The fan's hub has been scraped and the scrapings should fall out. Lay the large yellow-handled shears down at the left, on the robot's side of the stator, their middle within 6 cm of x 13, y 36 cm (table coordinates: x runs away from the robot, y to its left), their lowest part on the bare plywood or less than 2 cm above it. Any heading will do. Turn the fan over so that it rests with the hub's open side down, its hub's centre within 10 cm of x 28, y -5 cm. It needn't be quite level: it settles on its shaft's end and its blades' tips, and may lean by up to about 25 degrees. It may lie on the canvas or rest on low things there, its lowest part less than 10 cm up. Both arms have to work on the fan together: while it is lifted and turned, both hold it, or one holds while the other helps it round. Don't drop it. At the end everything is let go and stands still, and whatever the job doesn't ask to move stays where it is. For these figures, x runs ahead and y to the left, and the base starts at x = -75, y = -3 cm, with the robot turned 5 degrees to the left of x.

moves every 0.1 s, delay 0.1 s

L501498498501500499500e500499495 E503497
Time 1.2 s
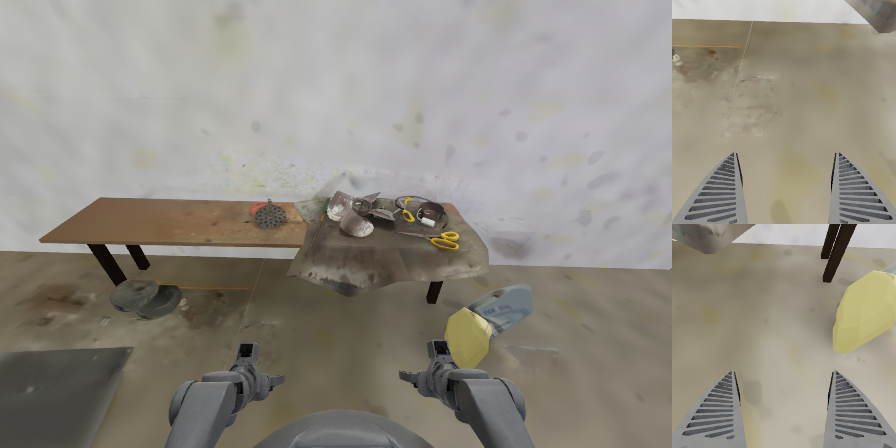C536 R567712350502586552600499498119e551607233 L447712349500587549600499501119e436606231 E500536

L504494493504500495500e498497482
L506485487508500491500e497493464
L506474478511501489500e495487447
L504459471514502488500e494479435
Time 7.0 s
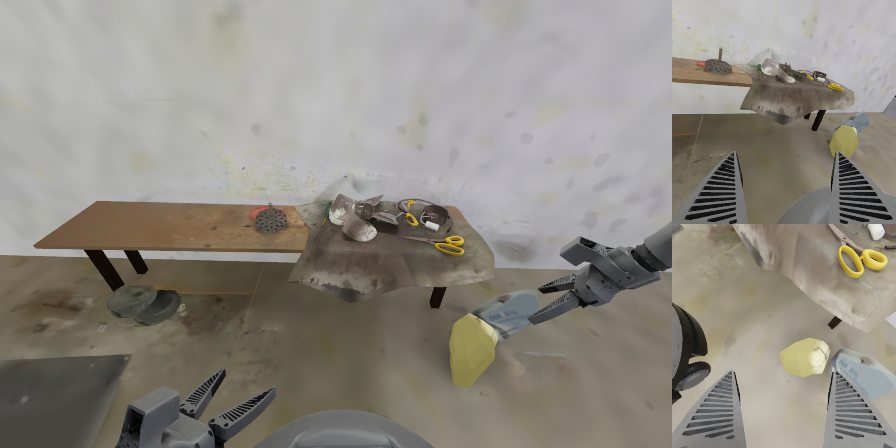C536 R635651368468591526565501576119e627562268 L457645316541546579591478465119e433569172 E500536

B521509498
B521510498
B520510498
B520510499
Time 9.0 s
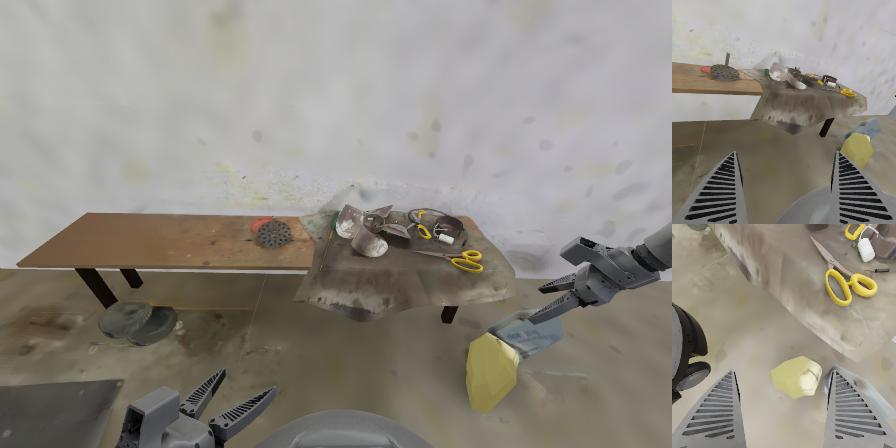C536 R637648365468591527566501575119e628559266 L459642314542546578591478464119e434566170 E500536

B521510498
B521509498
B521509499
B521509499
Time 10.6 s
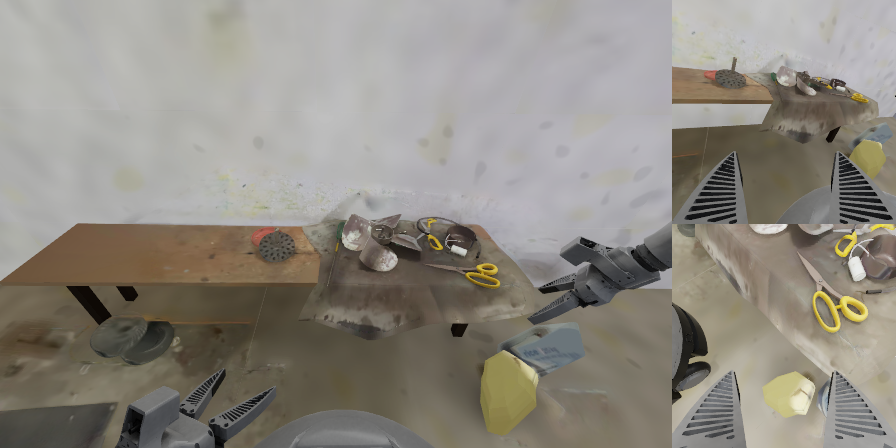C536 R637650367468591526566501575119e628561268 L459645315542546579591478465119e434569171 E500536

B520510499
B520509499
B520509498
B521509498
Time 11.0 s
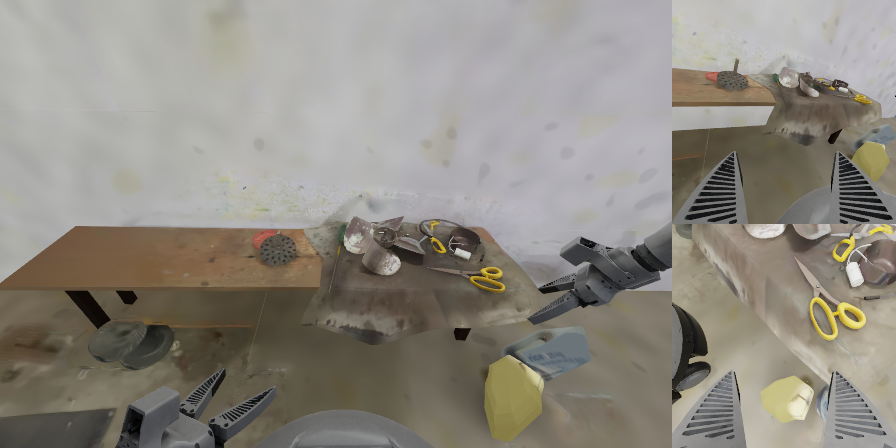C536 R631650362468591527566501575119e622561263 L453644312542546578591478464119e428568168 E500536

B521509498
B521510499
B521510499
B521510498
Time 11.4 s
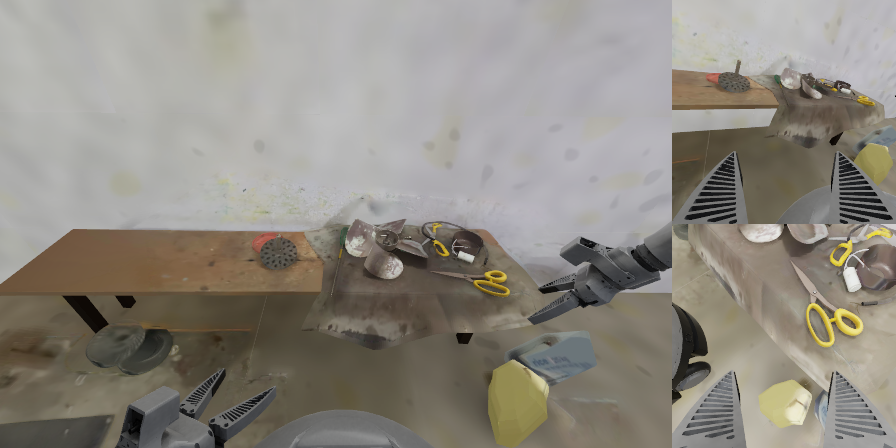C536 R634649360468591527567501575119e625560261 L456643311542546578591478464119e430567167 E500536

B521509498
B521509499
B520509499
B520509499
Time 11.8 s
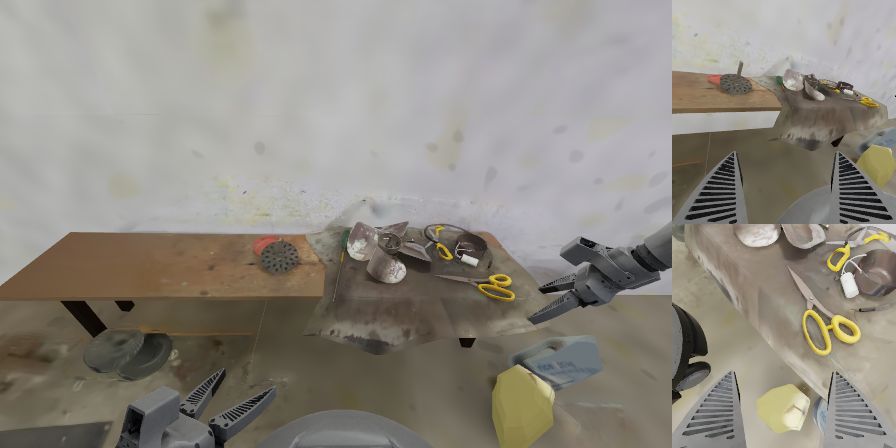C537 R635654366468591526565501576119e627565266 L457649314541546579591478465119e433572169 E500536

B520509498
B521509498
B521510498
B521510499
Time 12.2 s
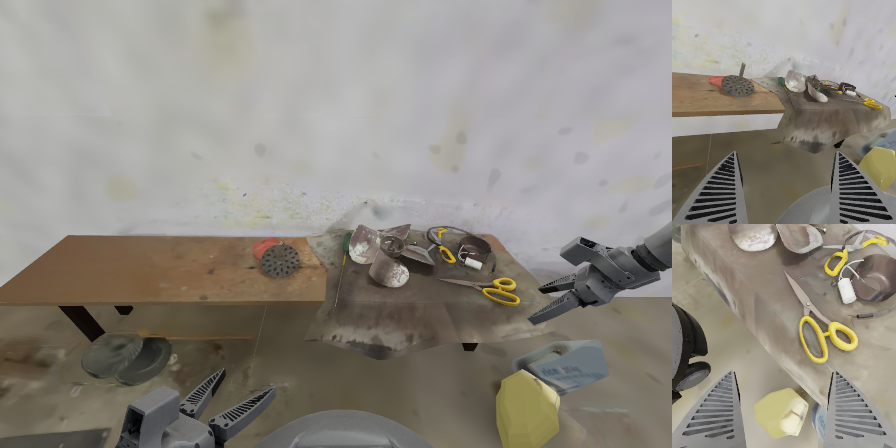C536 R637650367468591526566501575119e629561268 L460645316542546578591478464119e434569172 E500536

B521510499
B521510499
B521509498
B521509498
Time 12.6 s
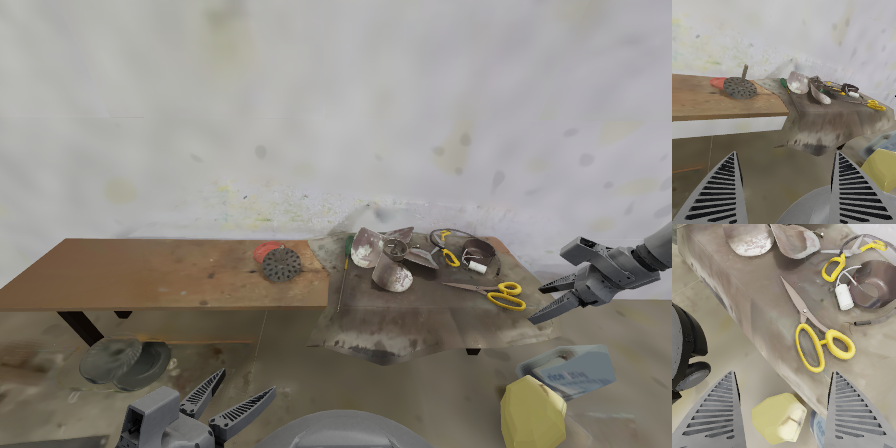C536 R638651366468591527566501575119e629562267 L460645316542546578591478464119e434569172 E500536

B520509498
B520509499
B520509499
B520509498
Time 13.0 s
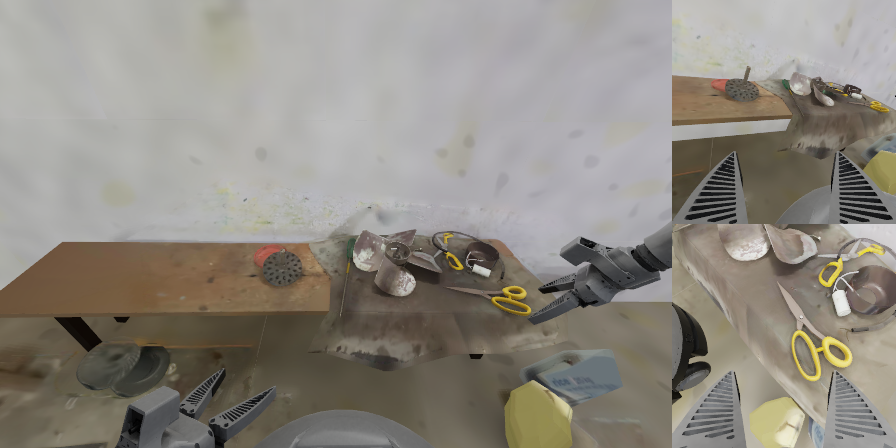C536 R639651365468591526565501576119e631562266 L461645313541546579591478465119e437569169 E500536

B521510498
B521510498
B521510499
B521510499
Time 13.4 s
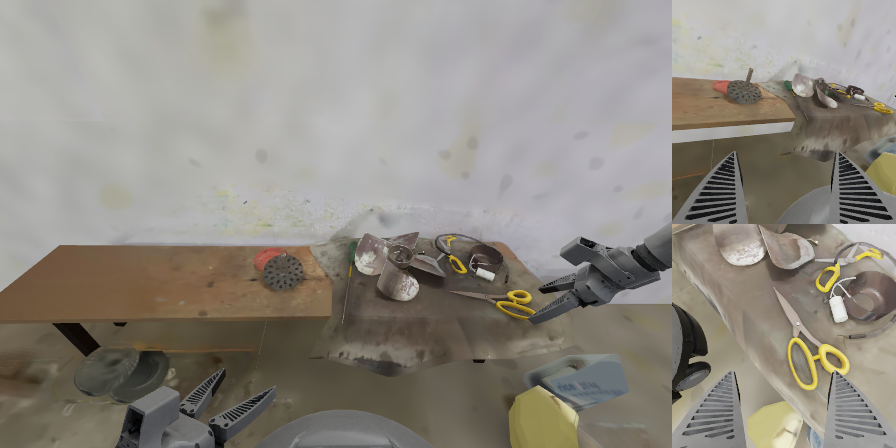C536 R636649368468591527566501575119e626561268 L457644318542546578591478464119e431568174 E500536

B521509499
B521509498
B521509498
B521509498
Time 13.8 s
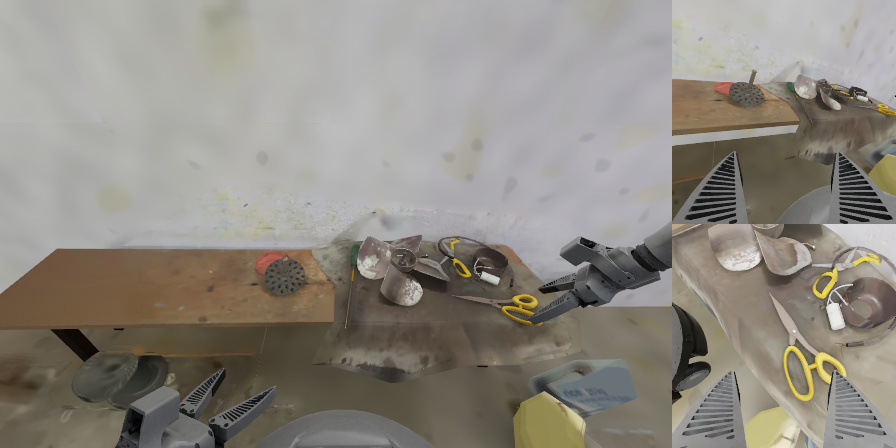C535 R639650367468591526566501575119e630561268 L461645316542546579591478465119e436569171 E500536

B520509499
B520510499
B520510499
B520510498
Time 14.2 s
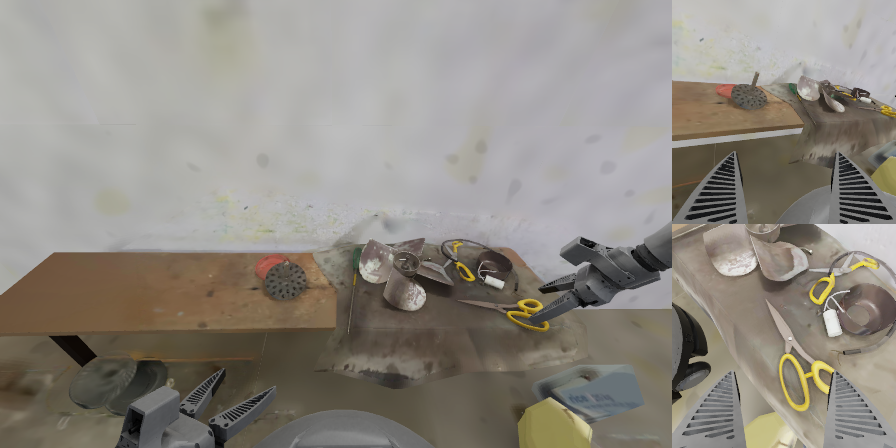C536 R633656366468591527566501575119e624567267 L455650316542546578591478464119e429574172 E500536

B521509498
B521509498
B521509499
B521509499
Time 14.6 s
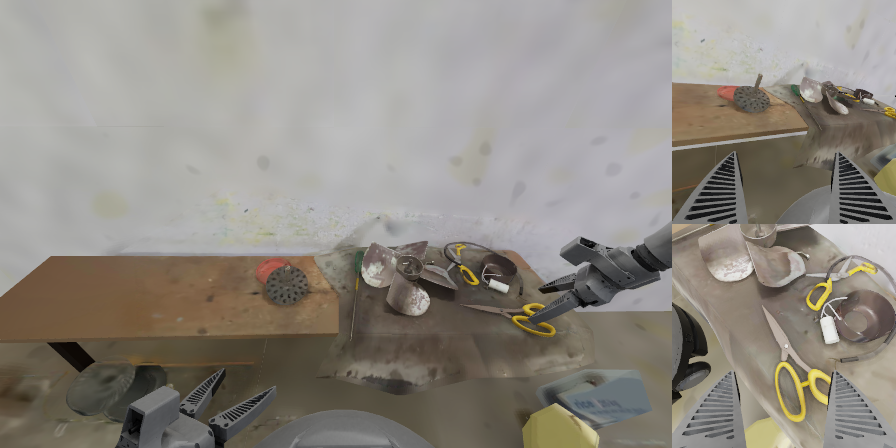C536 R639650364468591526566501575119e630561265 L461644313542546579591478464119e436568169 E500536

B521510499
B521510498
B520510498
B520509498
